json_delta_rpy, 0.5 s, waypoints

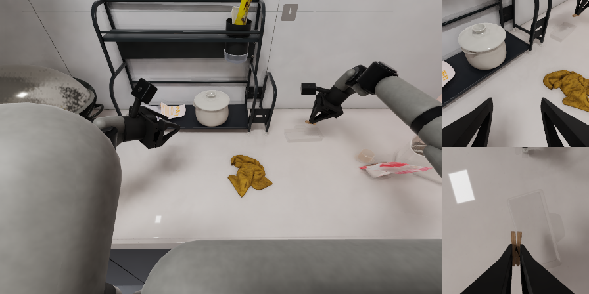R 613 -265 114, 7 34 -94, 98 -22 -1, 8. L 476 194 210, 66 -61 -44, -69 -73 -2, 50. Base. Camera 62 58 550, 69 0 -72, 0 -100 0

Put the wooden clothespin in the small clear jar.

{"right": {"position": {"x": 20.8, "y": 12.4, "z": -39.4}, "rotation": {"roll": 0.1, "pitch": 0.3, "yaw": -4.3}, "grip": 0.00}, "left": {"position": {"x": -2.9, "y": -3.0, "z": 0.9}, "rotation": {"roll": -0.7, "pitch": 0.3, "yaw": -0.7}}}
